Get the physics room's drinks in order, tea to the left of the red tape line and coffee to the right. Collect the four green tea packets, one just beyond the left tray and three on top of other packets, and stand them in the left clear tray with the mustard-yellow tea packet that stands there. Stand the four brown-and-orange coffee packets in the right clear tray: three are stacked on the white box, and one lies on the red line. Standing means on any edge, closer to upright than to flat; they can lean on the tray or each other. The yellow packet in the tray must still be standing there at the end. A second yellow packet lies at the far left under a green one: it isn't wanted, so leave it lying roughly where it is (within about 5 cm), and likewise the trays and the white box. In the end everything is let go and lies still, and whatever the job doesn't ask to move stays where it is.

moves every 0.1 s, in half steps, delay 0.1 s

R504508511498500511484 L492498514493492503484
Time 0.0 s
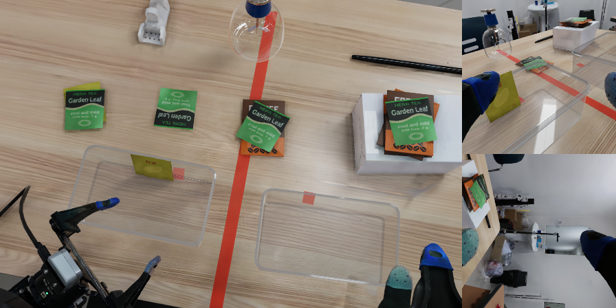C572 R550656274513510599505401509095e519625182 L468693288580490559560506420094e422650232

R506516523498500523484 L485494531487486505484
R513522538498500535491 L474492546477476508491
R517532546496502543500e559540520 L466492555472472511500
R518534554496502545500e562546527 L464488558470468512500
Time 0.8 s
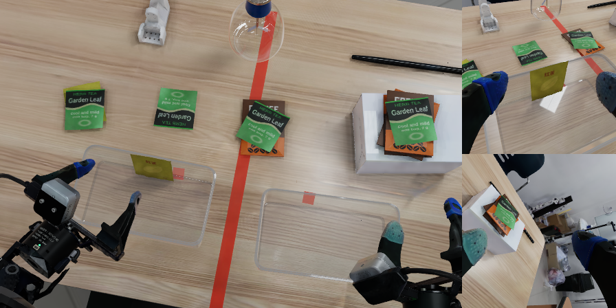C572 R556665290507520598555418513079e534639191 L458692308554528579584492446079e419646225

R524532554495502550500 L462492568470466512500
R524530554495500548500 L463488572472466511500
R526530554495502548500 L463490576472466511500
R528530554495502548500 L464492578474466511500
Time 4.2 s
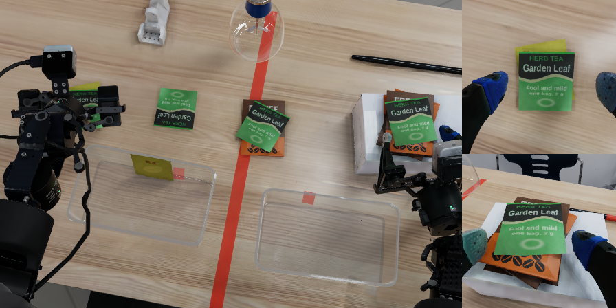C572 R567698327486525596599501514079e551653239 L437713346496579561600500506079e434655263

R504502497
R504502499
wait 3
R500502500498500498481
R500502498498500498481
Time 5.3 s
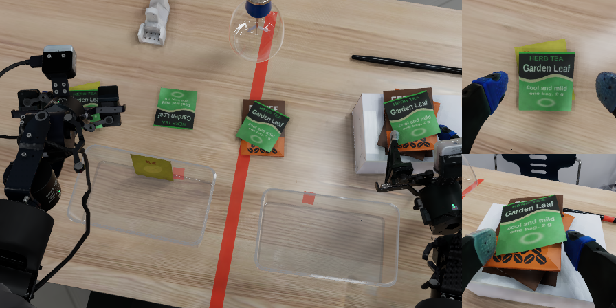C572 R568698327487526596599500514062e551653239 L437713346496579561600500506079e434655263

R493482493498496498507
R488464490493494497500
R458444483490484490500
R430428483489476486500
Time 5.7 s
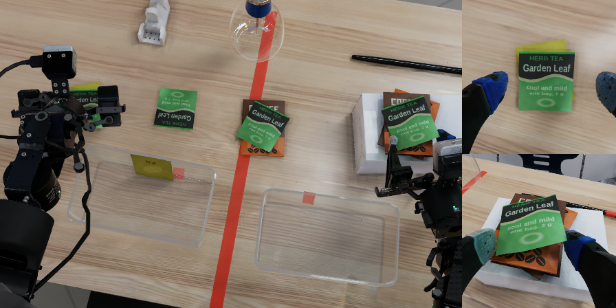C572 R565695324484535592598498518062e551653232 L437713346496579561600500506079e434655263

R398440476485468483500
R383458473480464479500e519484458
R381470471478462480500e527482479
R385480471476460478500
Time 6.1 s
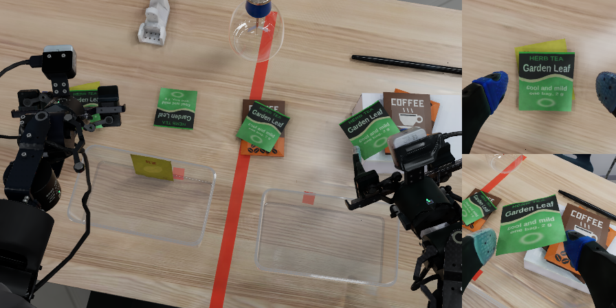C572 R547688318472551582592490538062e553652224 L437713346496579561600500506079e434655263

R393484473476462478500
R398484474476462480500
R399482480478462482500e509500549
R396486479476462480500e504502562
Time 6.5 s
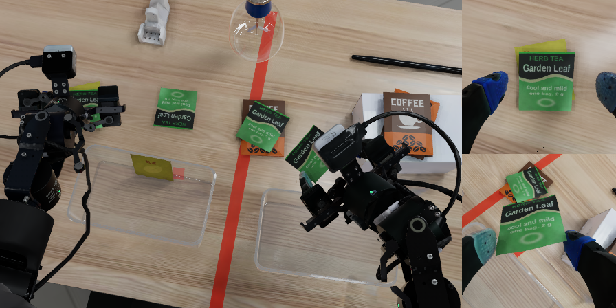C572 R527689311464572559577487562062e554651226 L437713346496579561600500506079e434655263

R400490478476460478500
R401490480476462480500
R399492480476462482500
R401492480477462484500
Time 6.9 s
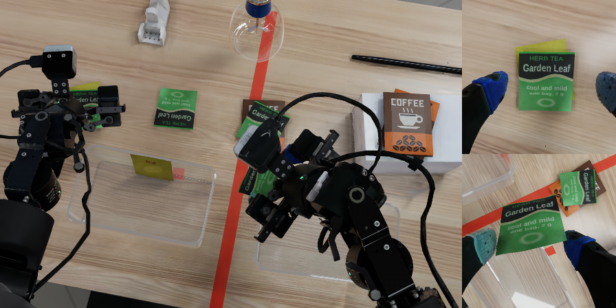C572 R509689304466588532556492582062e551652240 L437713346496579561600500506079e434655263

R419496482481468485500e473488582
R433496488486476488500e483480572
R469496500494488491500
R485492505
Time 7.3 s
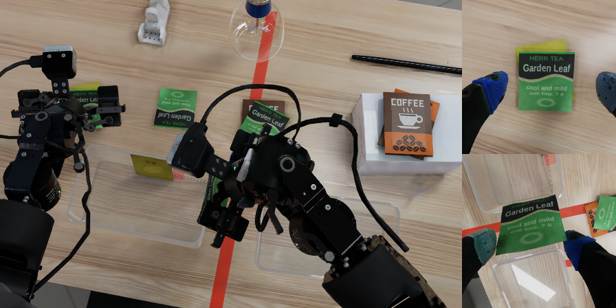C572 R494690300471595513539499592062e545652253 L437713346496579561600500506079e434655263

R497494505
R495494505
R495494505
R497494505
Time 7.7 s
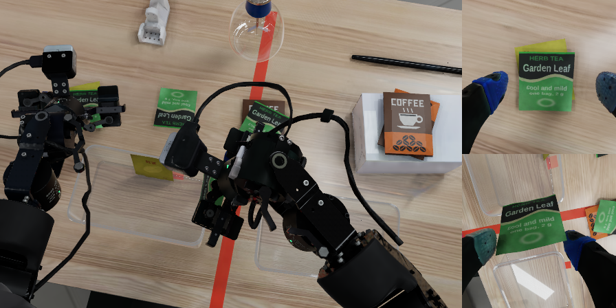C572 R493689300472595513538499593062e544651254 L437713346496579561600500506079e434655263

R496496503
hold
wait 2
R482502499496500491500 L497512496
R465506498494502479500 L497524493
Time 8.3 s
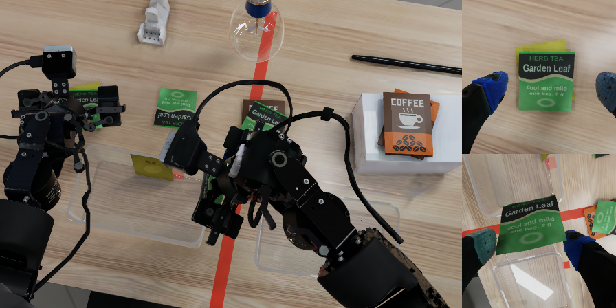C572 R493689300474596512538499592062e542650258 L437713346496579562600501506079e434656263

R447512500494502471500 L498536488
R449520501493504465500 L500538490
R466542502494502469500 L501530494
R482562501497502474500 L502520500
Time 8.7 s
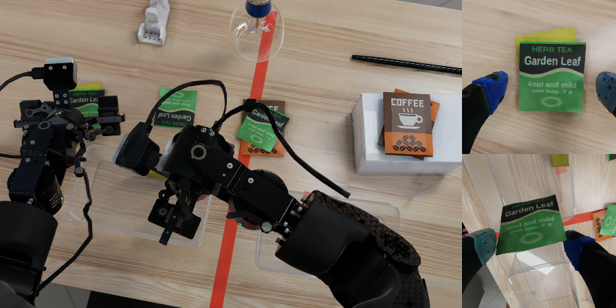C572 R483692299491599508540496592062e534646267 L436719344496579561600501506079e435656264

R502574498497502484500 L503514504
R506574491497500493500 L504512501
R511558492 L502506502
R508544490
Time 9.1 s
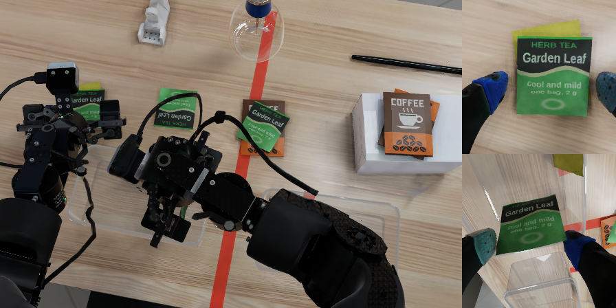C572 R483705300502600507541493591062e528646268 L436722344496579561600501506079e436656265

R503528493
R503522493
R501512496e492510487
R499506496e492510487
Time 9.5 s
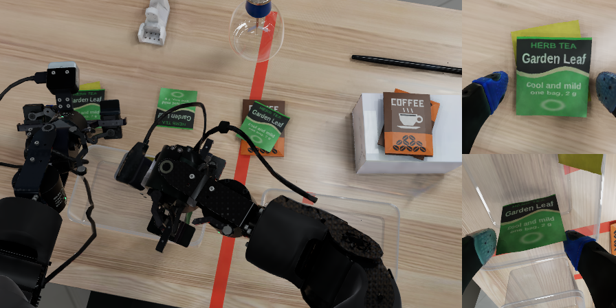C572 R484711299503600507540493591062e527647267 L436722344496579561600500506079e437655265

R495502495
R497502496
hold
hold
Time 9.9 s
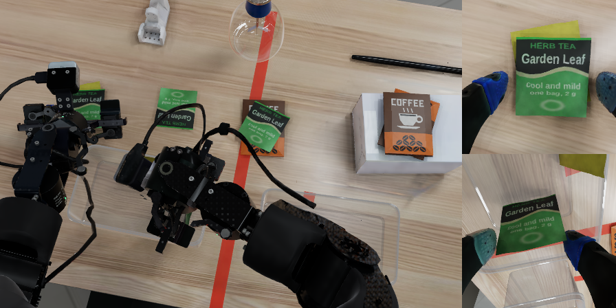C572 R483711299502600507540493591062e526648266 L436722344496579561600500506079e437655265

hold
hold
hold
hold
R500500500500500500514 L500500500500500500480
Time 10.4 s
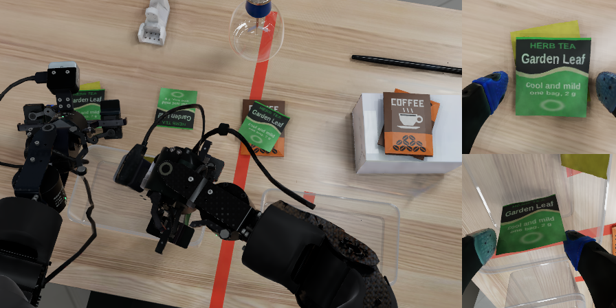C572 R483711299502600506540494591062e526648265 L436722344496579561600500506079e437655265

R500500500500500500507 L502500500500500500480
L500500500500500500490
L500500500500500500495
L500500498500500500495
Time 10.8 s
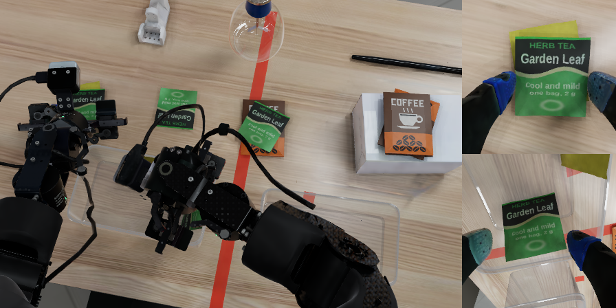C572 R483711299502600506540494591069e526648265 L437722344496579561600500506064e437655265

L500500500500500500495
L500500498500500500505
R494478501497502505500 L500488500
R489456504494502509500 L500478500
R490432510502506522500 L496464503
R504418520514512530500 L494456499
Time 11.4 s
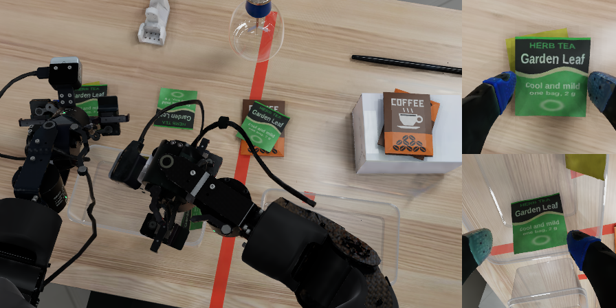C572 R481706298497600503541498591069e528648265 L438719345497578562600500504064e436656264

R548432526524522530500 L492438501496500501500
R579446530529530527500 L492428500
R607464529531534523500e618486443 L495420495494504501500
R608464533535534522500e608478435 L499422484488506502500
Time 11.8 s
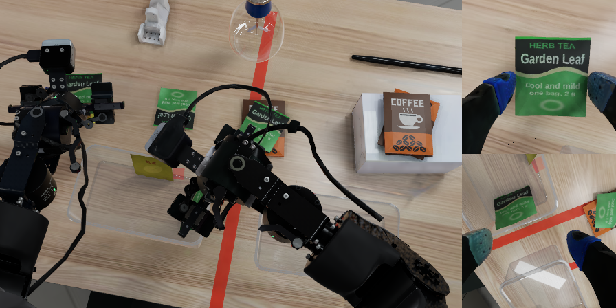C572 R492693304480596522557493582069e545648259 L438707345498581559600500503064e432655262

R614468532532534518500 L514436465480510504500
R613472530532534518500 L528450452478512504500
R615478527532536518500 L542470441476514504500
R614484521530536519500 L547484436474516505500
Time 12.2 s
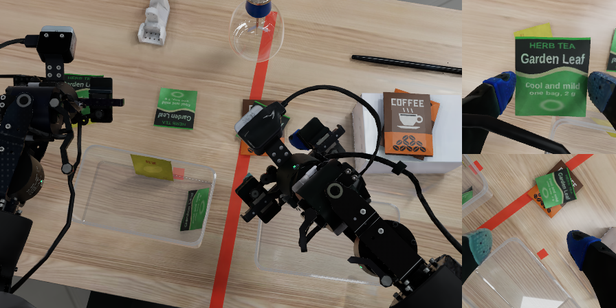C572 R518686312475581553578485560069e564642243 L444695336500589545600502495064e427653261

R612490520530536519500 L549492436472516505500
R612494520530536519500 L545494437471516506500
R613504516528536517500e507488442 L546494443471518506500
R612506514530538517500e497498452 L545494449472516503500e476472537
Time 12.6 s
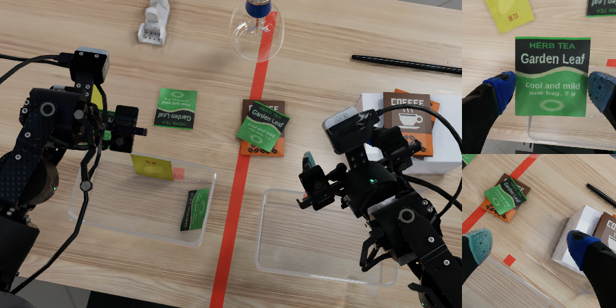C572 R536684317479565573591486539069e570637232 L451695324500596527599504484064e426652263

R608510512530538519500 L548496450472516503500e456448557
R607512515528536519500 L530496454473518509500
R599518528528536517500 L520492466477516508500
R584526537528536517500 L521494472479514506500
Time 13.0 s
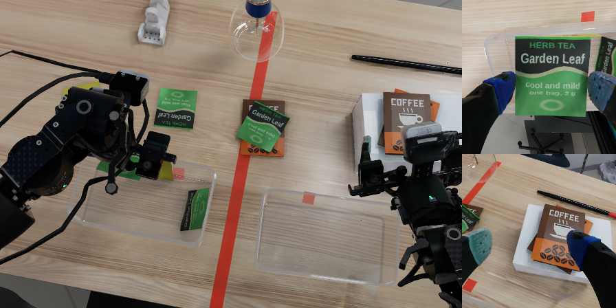C572 R557685321492545589599493513069e568639226 L462695312501600506596501472064e422645271

R553540533519524513500 L516496479483510505500
R532548529511514506500 L515496483487508505500
R513532518504506501500 L509496492494504503500
R503512506 L502496500
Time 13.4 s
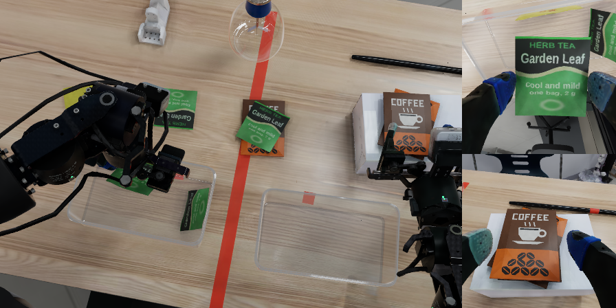C572 R567693326502535594600501497069e562646231 L465695307498600494594500465064e422640278

R501494506
R501492506
R501492504
R501494504
R503496504
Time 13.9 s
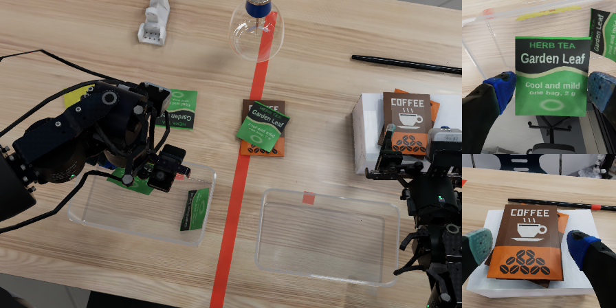C572 R567694327503534594600501497069e561647232 L465695307497600494594500465064e422640279

hold
hold
hold
hold
R498510500500502500516 L496516480486498503500
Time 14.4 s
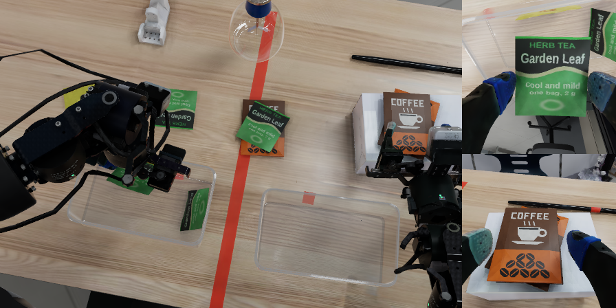C572 R567694327503534594600501497069e561647232 L465695307497600494594500465064e422640279

R496520501500502500516 L495532460473496507500
R493528503500502500509 L491548451463494511500
R493528503 L493552452461492511500
R494522503 L495556462461486511500
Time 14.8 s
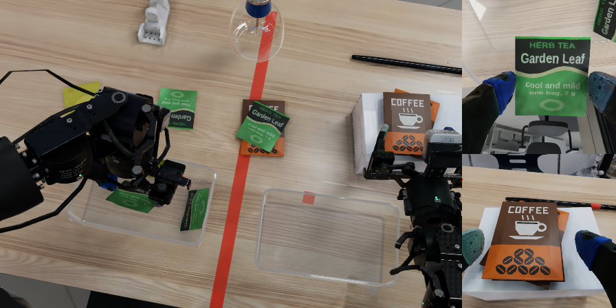C572 R567697327504534594600500496085e559648234 L464702299493596474595499469064e425640281

R496516503498502502500 L498558468461484511500
R497512505 L500550476471486507500
R497510505 L503544481478490504500
R496508503 L503532485486494503500
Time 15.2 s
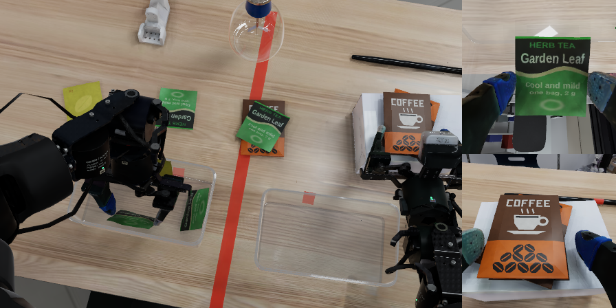C572 R567700328505534594600501495085e557649236 L462712293490587452598499479064e433643283

R496504501 L505524485492496501500
R496502499 L506512491
R496502501 L503508495
R496502499 L502504498
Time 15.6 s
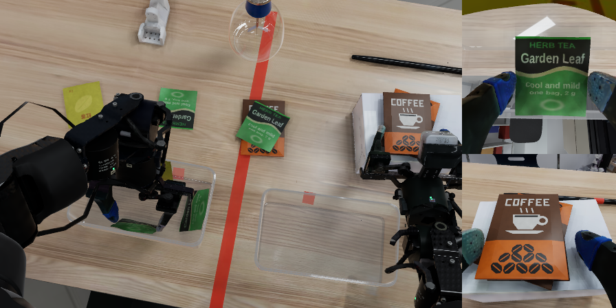C572 R567700328505534594600501495085e557649237 L462715292490584447598500481064e437644283

R496502499 L502504498
L502504498
L502504498
hold
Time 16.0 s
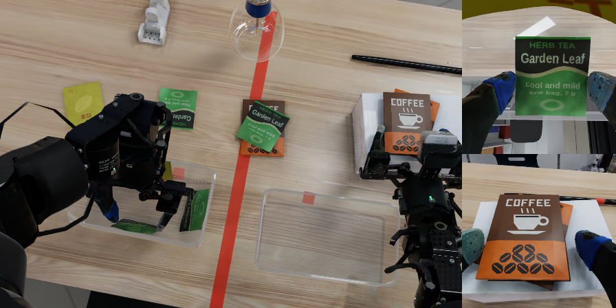C572 R567700328505534594600501495085e557649237 L463716291490584447598499481064e438645283

hold
hold
R500500500500500500481 L500500498500500500515
R500500500500500500481 L500500498500500500515
R500502500500500500490 L500500500500500500509
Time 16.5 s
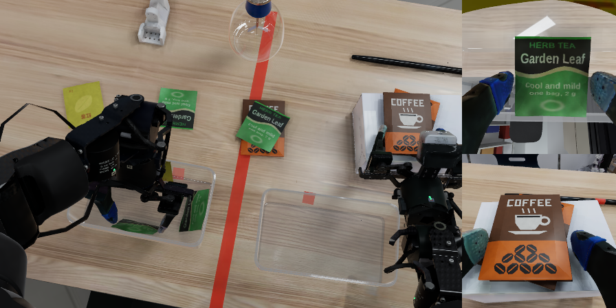C572 R567700328505534594600501495074e557650236 L462716291490584447598499481073e438645283

R502500500500500500495
R500500500500500500495
R500500500500500500495
R500488498498500498505 L501480516506502499500
R499476494 L503462528512504500500
R491460485494500501500 L505436550528506497500
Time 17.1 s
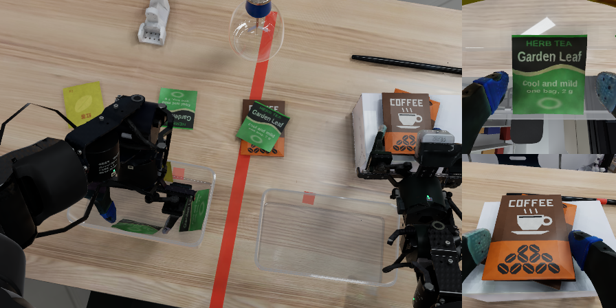C572 R565699328504535593600500496072e559648234 L464713293491586451598499480078e435643283

R490450478490502502500 L506420564539510493500
R469448465484500501500 L505426570547508491500
R454454452478500502500 L505438572551502490500
R441466444472498505500 L508458574553498490500
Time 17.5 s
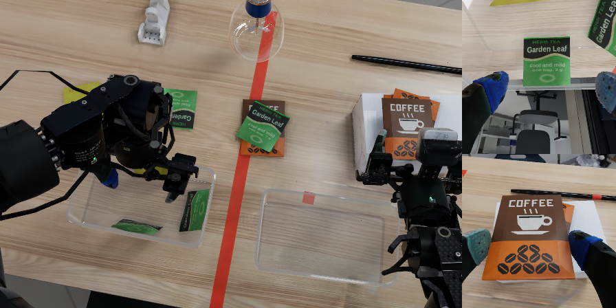C572 R562692322506545589600500494072e563644227 L466701303494596474597500475078e428638285

R440474442468498504500 L510470575553496490500
R443482444466498504500 L513484571551494492500
R445488447466500504500e506490491 L514494566550492493500
R448494449464500503500e499500496 L516504564547492491500
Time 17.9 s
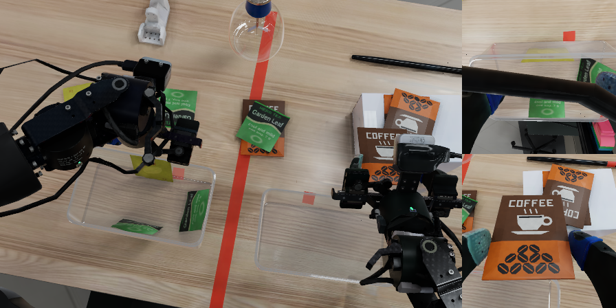C572 R552688310505565575600500493072e567639222 L469695320501599513598502479078e425638283

R450494450466500504500 L520510563547490489500
R453494454468500504500 L522528563545490490500
R453494456466498502500 L520544565545490490500
R458496459468500502500e485522517 L516578552531492494500
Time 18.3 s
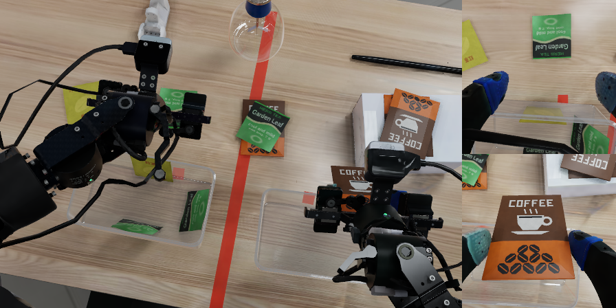C572 R542689298504584555600500492072e567639223 L473696336506587549599501486078e428645277

R461496467474500503500e476528513 L513604538517494495500e578550469
R466498472479502506500 L509602515506496497500e573538478
R476496478482500503500 L510586498
R486496492492500501500 L509548494
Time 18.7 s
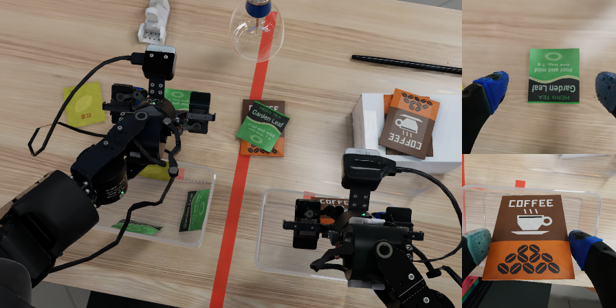C572 R535689290503594535600500491072e565643226 L475715344507579561599500488078e440653273

R494496501e490510500 L504516497
R501498504e491508498 L505496505
L503496504
L501496504
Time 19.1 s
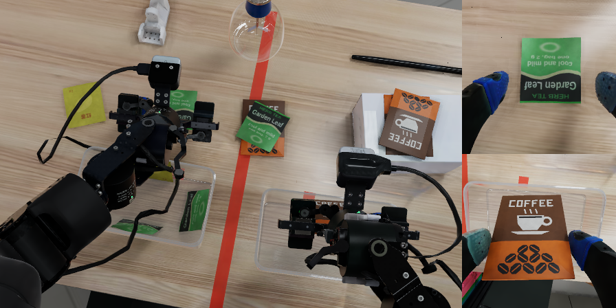C572 R534689290503594535600501491072e564644227 L475717344507580560599500489078e443653273

L500498502
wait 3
R497516482492498500500 L501508504504500501500
R496534466482498501500 L500516508506498501500
R495552454472500503500 L501524504504498499500
R495562450470504504500 L503524504
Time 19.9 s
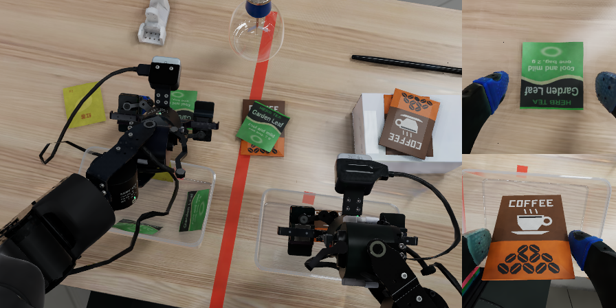C572 R534693287502596528600500492072e563645227 L475719345506578563599501489078e445653273

R492566457470508502500e466528494 L502520502502498500500
R491568463472510501500e459532498 L502512502
R494552477480510504500 L504510499
R501538484488508500500 L502510500
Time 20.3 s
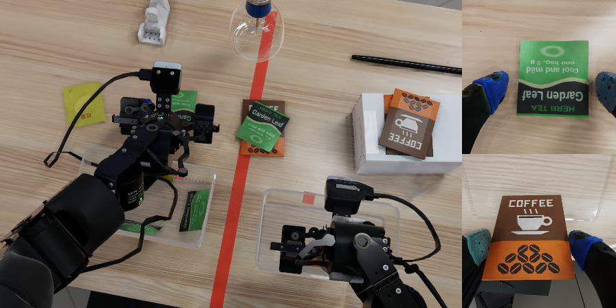C572 R533705278501600509599500487072e558649226 L475723346506577564600501490078e448653274

R500524490494504501500 L502506500
R499518492 L502504498
R497510494 L499504496
R498504498 L499504496
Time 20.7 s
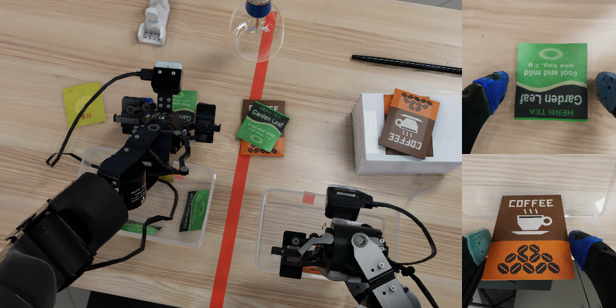C572 R533710276501600504599500485072e556650226 L475723346506576565600500490078e449653274

L499504496
L499504496
hold
R498500500500500500514 L500502498500500500481
R498500500500500500514 L500502500500500500481
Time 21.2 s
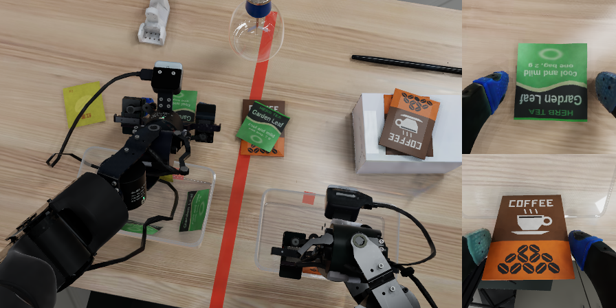C572 R533710276501600505599500485074e556650226 L475723346506576565600500490074e449653274

R498500500500500500509 L498500500500500500490
hold
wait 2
R503482516506498499500 L498484500498500500506
R506462529514496497500 L500468502
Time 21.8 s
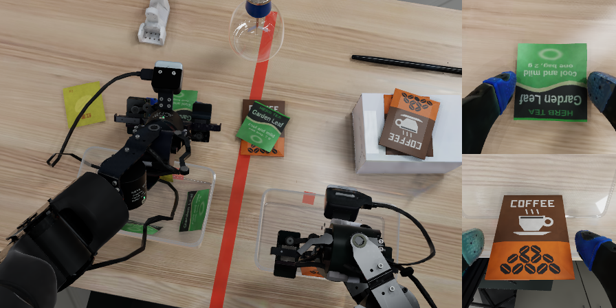C572 R532710277500600505599501485085e557650226 L475722346506577563600500491064e448653274

R508442553532492496500 L500440508
R514432566544490494500 L500424508500502502500
R528440572551494492500 L498406502496506503500
R535454569553498492500e487500462 L495394497493506503500
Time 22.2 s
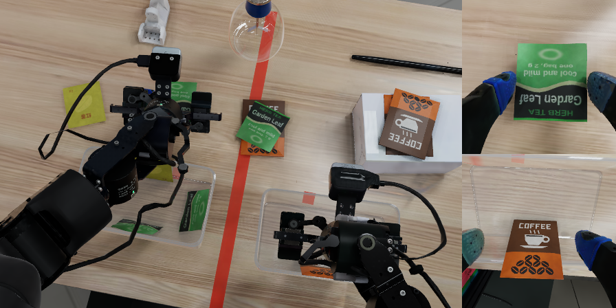C572 R534699288502596528599501490085e558648225 L476712345506579561600500491064e441652274

R551466566551504490500e476508460 L486402470483510505500
R557472567549510491500 L481420444475514509500e447478502
R570478570549514489500 L474452426467516510500e458486494
R576484571549514491500 L475474419465514509500
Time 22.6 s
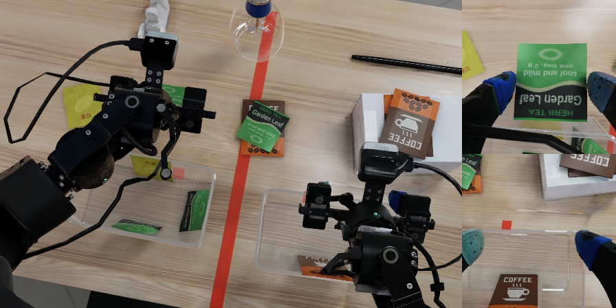C572 R545691303510578562599498486085e555649219 L474696335506589545599502483064e431648275

R578488571547514491500 L475492419463516511500
R578490571547516491500 L478496427463516511500
R574498578547516491500 L482498434463514509500
R572508582545516492500 L483498444467514508500
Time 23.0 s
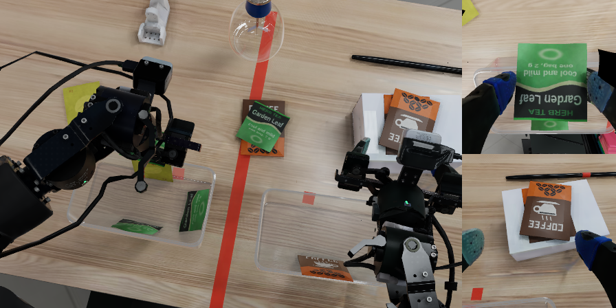C572 R562688320523546586597499475085e551652223 L469695316502599513596501472064e425645275

R547536558526510495500 L486500456473512507500
R527556536510504498500 L489500465479510506500
R511540516 L492498487491506504500
R501516506 L493496503
